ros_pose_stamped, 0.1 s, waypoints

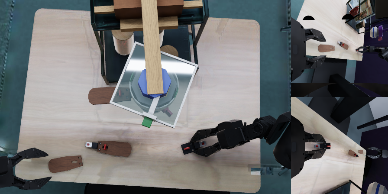R 257 -109 19, -22 62 -75, 94 34 0, 28. L 161 363 58, 18 -69 -70, -97 -24 0, 65. Camera 167 53 1206, 20 1 -98, 6 -100 0
right_pose: {position: {x: 0.2569, y: -0.1092, z: 0.0190}, orientation: {x: -0.537, y: -0.767, z: -0.202, w: 0.287}}
right_gripper: {position: 0.0277}
left_pose: {position: {x: 0.1610, y: 0.3628, z: 0.0576}, orientation: {x: 0.727, y: -0.567, z: 0.307, w: 0.237}}
left_gripper: {position: 0.0645}

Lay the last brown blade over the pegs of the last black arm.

right_pose: {position: {x: 0.2567, y: -0.1101, z: 0.0185}, orientation: {x: -0.542, y: -0.763, z: -0.204, w: 0.285}}
right_gripper: {position: 0.0331}
left_pose: {position: {x: 0.1611, y: 0.3622, z: 0.0574}, orientation: {x: 0.727, y: -0.567, z: 0.307, w: 0.237}}
left_gripper: {position: 0.0637}
